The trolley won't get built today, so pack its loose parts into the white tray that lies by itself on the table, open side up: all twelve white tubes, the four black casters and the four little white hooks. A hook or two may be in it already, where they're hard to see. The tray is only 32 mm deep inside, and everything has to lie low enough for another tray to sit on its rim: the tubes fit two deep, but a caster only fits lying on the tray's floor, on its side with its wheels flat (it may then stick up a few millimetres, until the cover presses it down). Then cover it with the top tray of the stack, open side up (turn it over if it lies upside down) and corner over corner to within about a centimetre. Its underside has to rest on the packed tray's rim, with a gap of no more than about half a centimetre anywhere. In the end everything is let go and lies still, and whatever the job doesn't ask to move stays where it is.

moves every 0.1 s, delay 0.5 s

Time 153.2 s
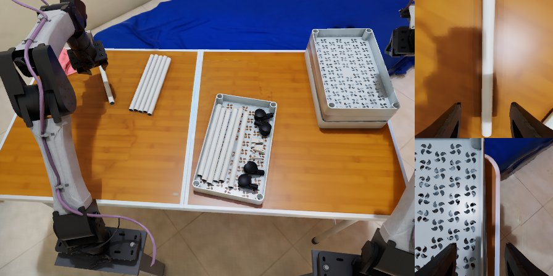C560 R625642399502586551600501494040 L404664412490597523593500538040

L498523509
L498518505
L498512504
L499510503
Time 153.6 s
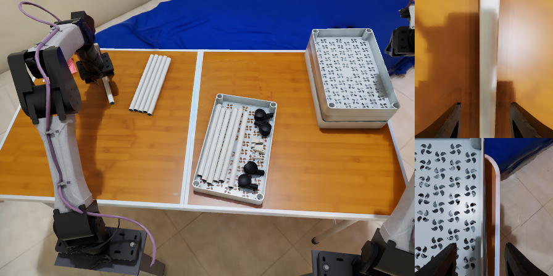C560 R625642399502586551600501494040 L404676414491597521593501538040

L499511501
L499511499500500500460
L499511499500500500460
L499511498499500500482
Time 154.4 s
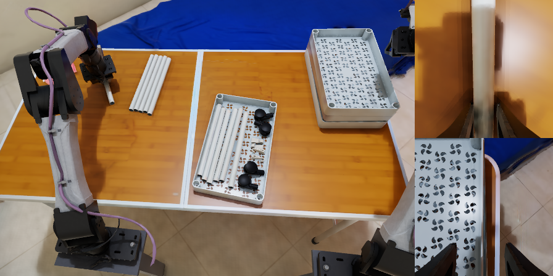C560 R625642399502586551600501494040 L404680417491597525593499537014

L499511496
L499498496
L499485496
L502463495
L504441493499501500490
L517442489501503501490
L528451482502504501490
L538463475501506501490
L530473483502505501490
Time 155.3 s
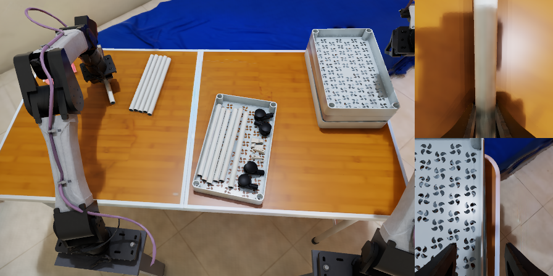C560 R625642399502586551600501494040 L404680417491597524593499537014

L527479486503504501490
L527483486504503501490
L530482481505503501490
L524478489507502501490
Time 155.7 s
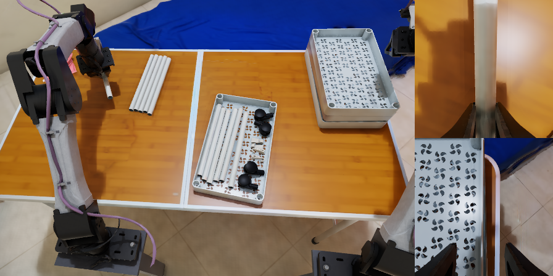C560 R625642399502586551600501494040 L408669413492597521594500534014

L528476492508503501490
L528477492508503501490
L532481486507503501490
L524482489506502501490
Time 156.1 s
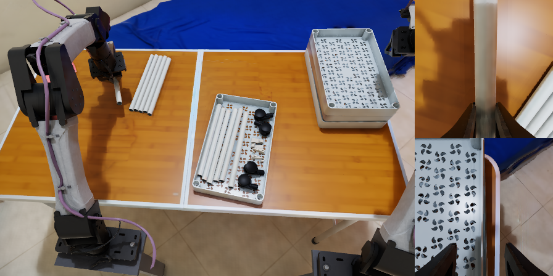C560 R625642399502586551600501494040 L420669403494598517596501527014

L527481490507502501490
L528481489507502501490
L531482483506503501490
L523482489506502501490
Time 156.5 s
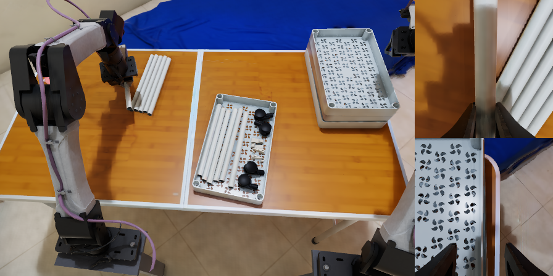C560 R625642399502586551600501494040 L431667398495598519598501521014

L526482489507502500490
L527483488507502500490
L531484482506503501490
L525483488506502501490
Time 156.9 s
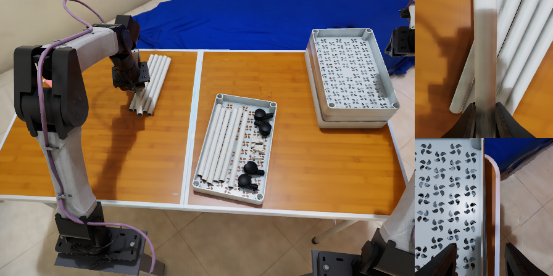C560 R625642399502586551600501494040 L441666392496598519599501516014

L527483488506502500490
L527484487506502500490
L530485482505502500490
L523485487505502500490
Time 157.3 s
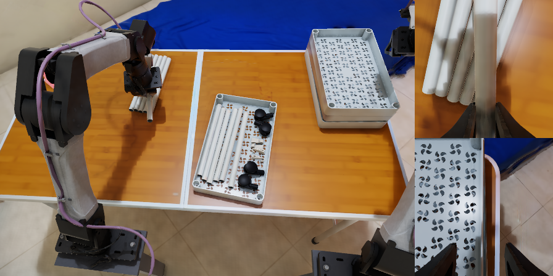C560 R625642399502586551600501494040 L449666387497598520599501511014

L526485486505502500490
L526485485505502500490
L530486481505502500490
L524486485505502500490
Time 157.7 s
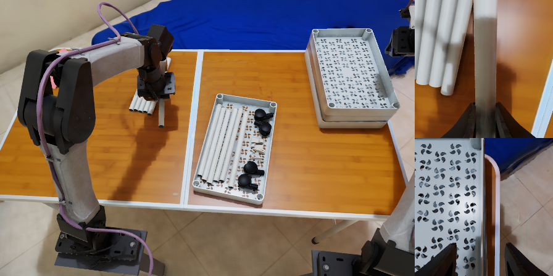C560 R625642399502586551600501494040 L461665381498598521600501505014

L525486484505502499490
L525485484504501499490
L529485482504502500490
L523485485504501500490
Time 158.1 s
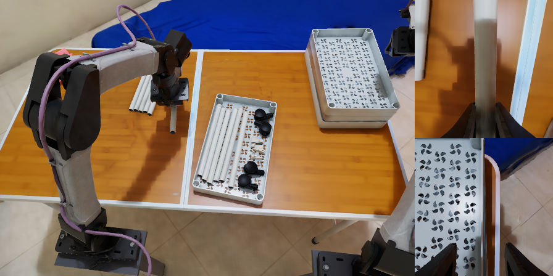C560 R625642399502586551600501494040 L471665375499598522600501499014

L526485485505502499490
L527484487505501499490
L532484485505502499490
L526484490505501499490
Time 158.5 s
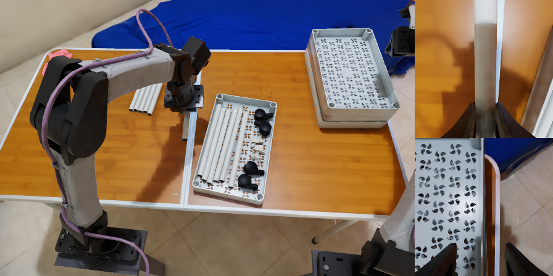C560 R625642399502586551600501494040 L480665370500598522600501494014

L527487488504502499490
L527492487503502501490
L531494484502502501490
L525495487
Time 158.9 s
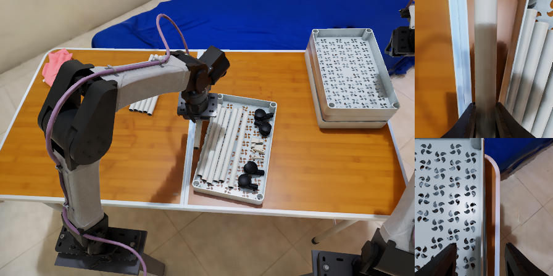C560 R625642399502586551600501494040 L491664362502597522599501488014

L523496486502502501490
L520495488502501502490
L521495490502501501490
L520495491
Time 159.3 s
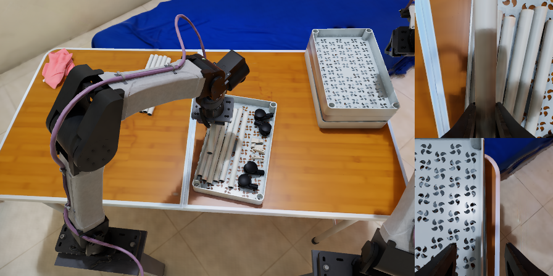C560 R625642399502586551600501494040 L501661357505597524599499483014

L515496491502501501490
L510496495
L507496497
L506496498502499501490
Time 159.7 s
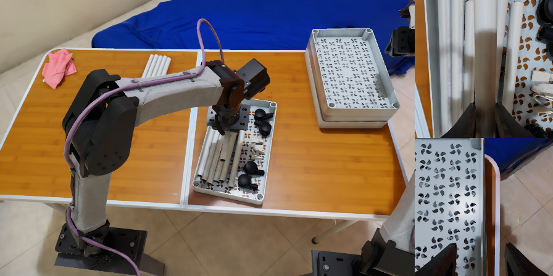C560 R625642399502586551600501494040 L510661352506597524598499479014

L506496498
L506496498502500501490
L507496499
L506496499
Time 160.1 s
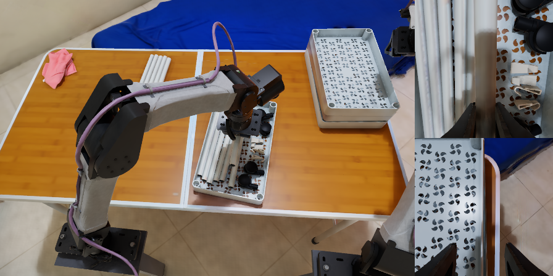C560 R625642399502586551600501494040 L515661348506597523597499476014

L504496500503500501490
L500496501503499501490
L499496502503499501490
L498496503503499501490
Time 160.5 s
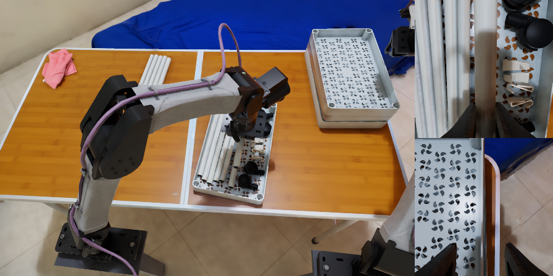C560 R625642399502586551600501494040 L517661347507597523597499476014

L498496503
L498496503
L499496502
L499496501
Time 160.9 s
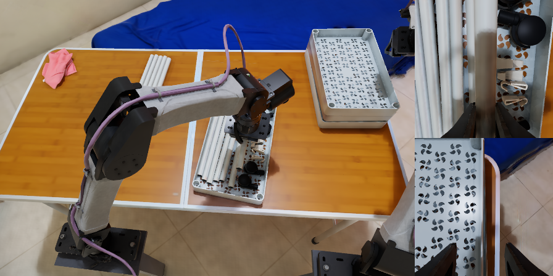C560 R625642399502586551600501494040 L519661346507597523597499475014

L500496501
L500497501
L500497501
L501497500
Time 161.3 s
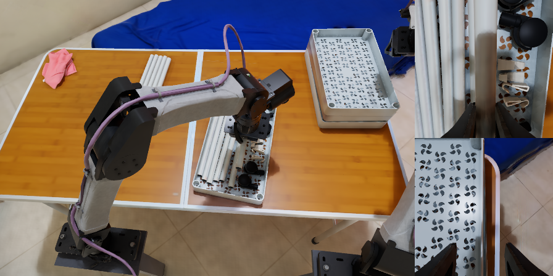C560 R625642399502586551600501494040 L519661346506597525597501475014

L501497500
L501497500
L501497500
L501497500
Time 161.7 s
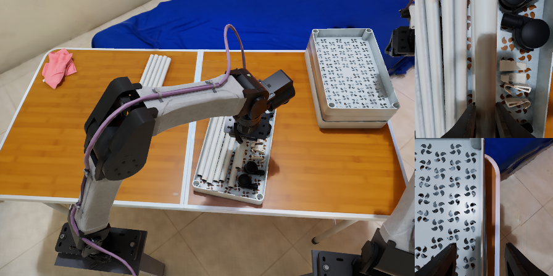C560 R625642399502586551600501494040 L518661346505597526597501475015

L501497500
L501498500
L500498500
L500498500
hold
hold
L500498500
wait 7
L501513500
L502525500
L502538500
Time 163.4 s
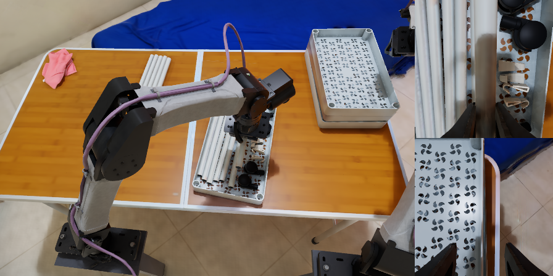C560 R625642399502586551600501494040 L519660347506596526597501475015

L501547500
L502547500
L502546500
L501537500498500502490
L500528499498500502490
L500522499498500502514
L498521498498500503507
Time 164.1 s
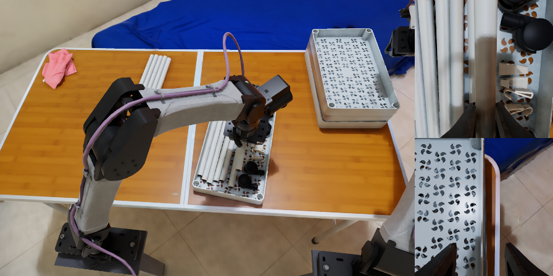C560 R625642399502586551600501494040 L519666347507596527597500475015

L497521497497500503505
L496521497497500504500
L496519496497500504500
L497513497498500503500
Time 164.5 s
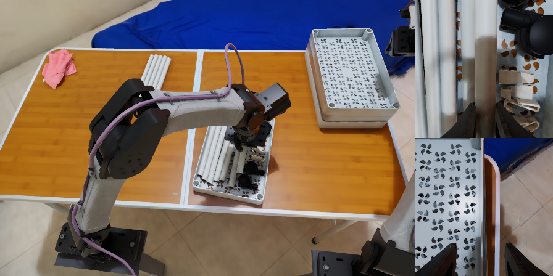C560 R625642399502586551600501494040 L520671347508596527597499475015

L498506498
L499501498
hold
L500486499
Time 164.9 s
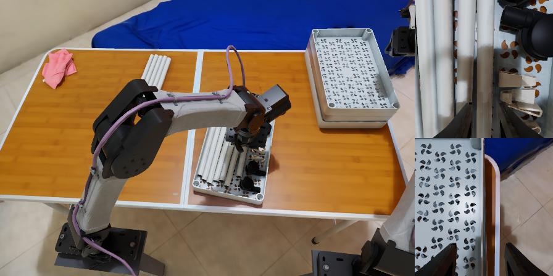C560 R625642399502586551600501494040 L520675347506596526597500475021

L500471499
L488458509
L478447521500499498500
L468453528
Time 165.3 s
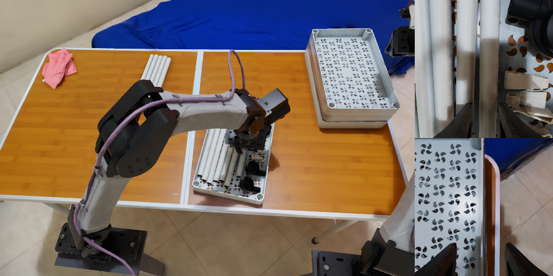C560 R625642399502586551600501494040 L519676347505597525597501476021

L462461534501499497500
L462474532
L471485519
L473488518500504500500
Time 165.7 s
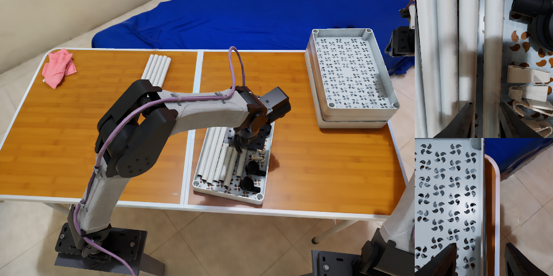C560 R625642399502586551600501494040 L517672347503597523597503476021

L473486521501504499500
L469483526501503498500
L473482524502502498500
L473481525502502497500
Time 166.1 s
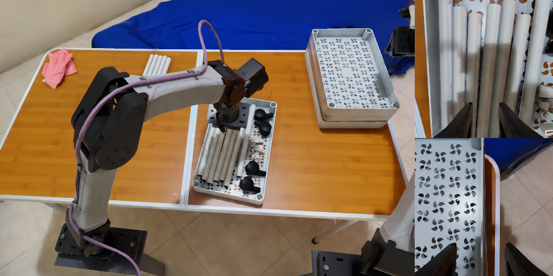C560 R625642399502586551600501494040 L504665358503597523598502480021

L473482524502503498500
L470482526502503497500
L474482523503503498500
L473481524503503498540
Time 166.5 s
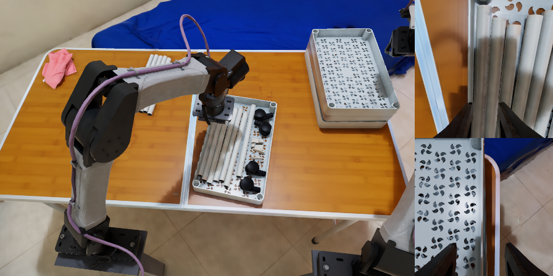C560 R625642399502586551600501494040 L495666365502598521598502481021

L474480525503504498540
L470480529503503497540
L475479527503503498529
L474481528503503498520
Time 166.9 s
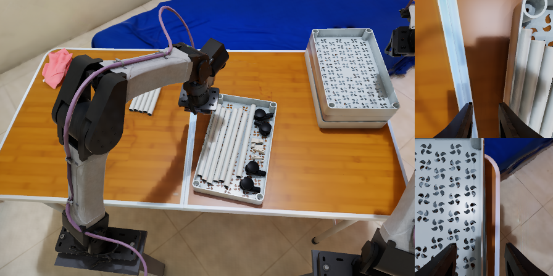C560 R625642399502586551600501494040 L487666371502598519598502481021

L474485527502503499506
L470489528500503499500
L474493523
L472495522
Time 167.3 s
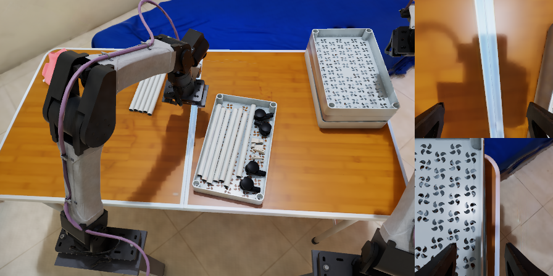C560 R625642399502586551600501494040 L476664380502598519598501482084

L472495522499503500500
L469494527499503500500
L473494523
L472494522
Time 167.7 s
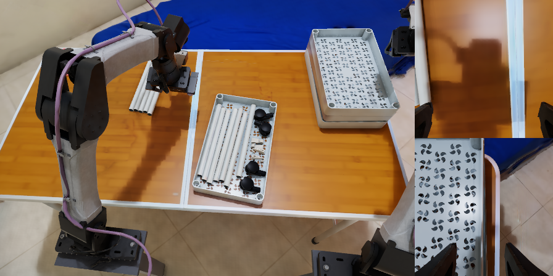C560 R625642399502586551600501494040 L467661388503598521599500483089

L475494518499503500500
L477494520499503499500
L477495518
L481495513
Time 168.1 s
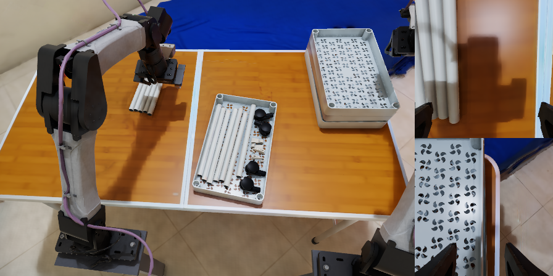C560 R625642399502586551600501494040 L457661396503598520599501484089

L486496509499503500500
L490495508499503499500
L492495508
L491495507
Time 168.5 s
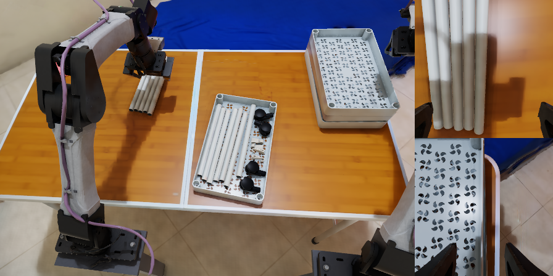C560 R625642399502586551600501494040 L450661403503598520599500484089

L490496506
L490496507
L491496508
L493496506
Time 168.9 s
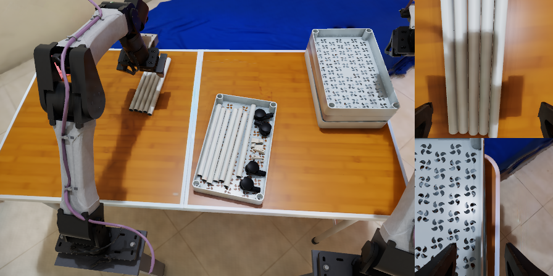C560 R625642399502586551600501494040 L446661405503598519598500483089

L496496504
L498496502
L499495503
L499496503
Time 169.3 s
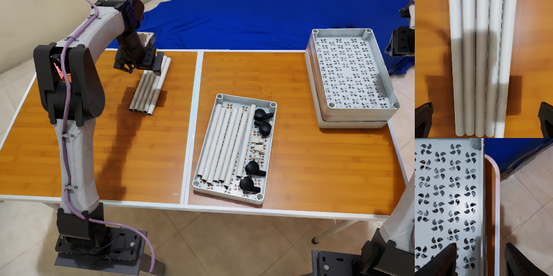C560 R625642399502586551600501494040 L444661407503598518598500483089

L499496503
L498496503
L498498502
hold
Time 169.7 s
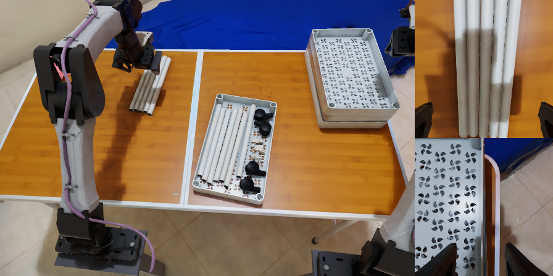C560 R625642399502586551600501494040 L443661407503598518598500482089

hold
hold
hold
hold
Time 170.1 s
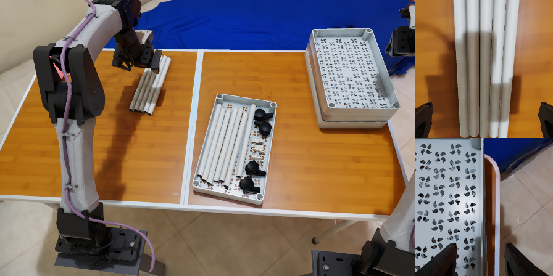C560 R625642399502586551600501494040 L443659408504598519598499481089

hold
L501511503
L502523505500501501500
L503537508
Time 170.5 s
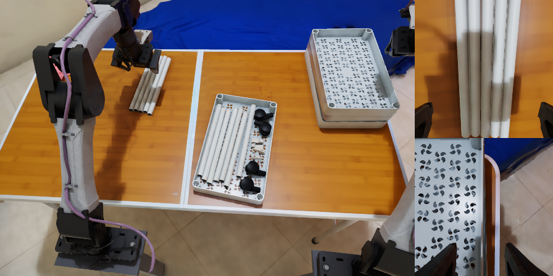C560 R625642399502586551600501494040 L442660408504598518598499481089

L504548508500502501500
L503543507
L503535507
L503527509
L503524508
L502526506
L502522502
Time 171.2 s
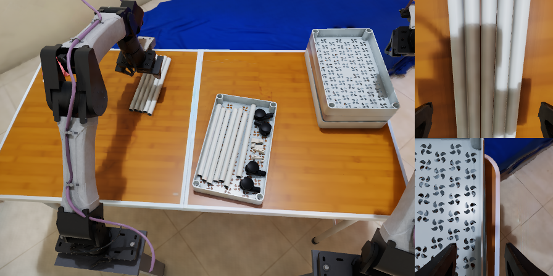C560 R625642399502586551600501494040 L443670409504598517598499481089

L502516500
L502510499
L502511499
L502511499500501500460
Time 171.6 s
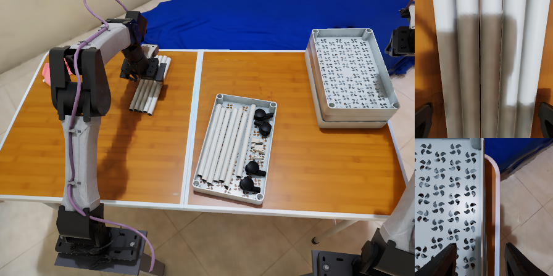C560 R625642399502586551600501494040 L443678412504598518598499480089

L501511499499500500460
L501511497499500500460
L502511497499501500460
L502511497499501500460
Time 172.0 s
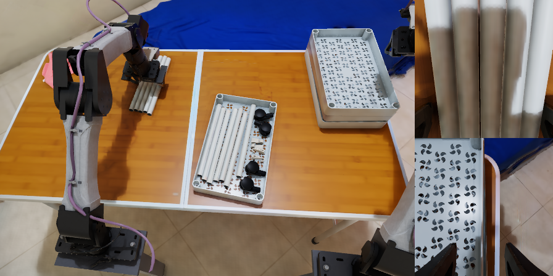C560 R625642399502586551600501494040 L443680412504598519598500480089

L502511497
L501511497
L501497497
L500483497
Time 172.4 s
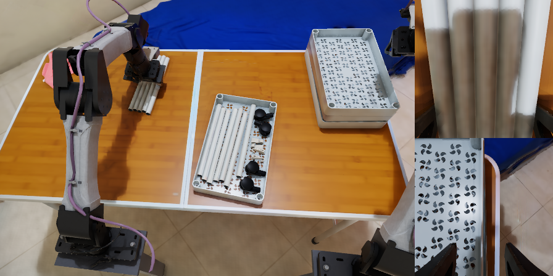C560 R625642399502586551600501494040 L443680413504598519598500480077

L503461494
L506439492
L517440485
L527448476
L534459466
L526466474
L523469479504498500490
L523471481506497500490
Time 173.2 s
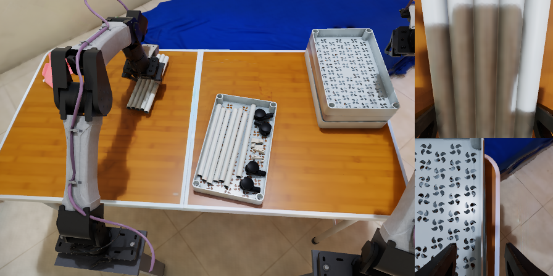C560 R625642399502586551600501494040 L444673412504598517598499479077

L525472475506497500490
L521470483507497500490
L526468485508498499490
L526469485509497499490
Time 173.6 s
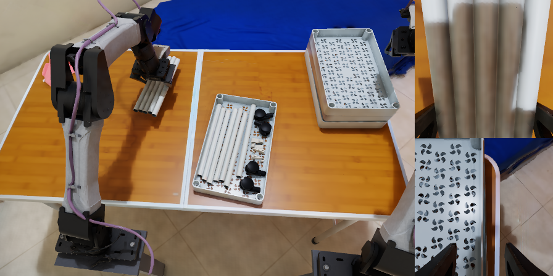C560 R625642399502586551600501494040 L455669401505599513597498475077

L527472478508496500490
L520473483507496500490
L523472484507497500490
L524473483507496499490
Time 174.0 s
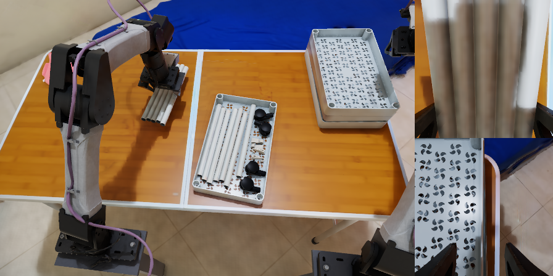C560 R625642399502586551600501494040 L462669392504599511597498475077

L526474477507496500490
L520474482507496500490
L523474482507497499490
L523474481507496499490
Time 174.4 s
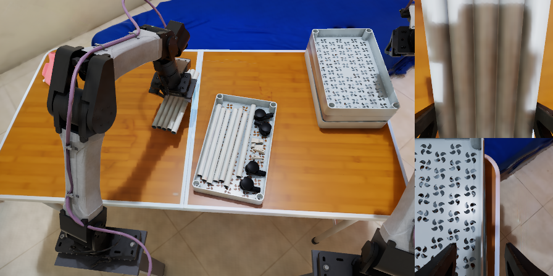C560 R625642399502586551600501494040 L472668384504599512596499474077

L525475477507496499490
L519475482507496499490
L522475481506496499490
L523475481506496499490
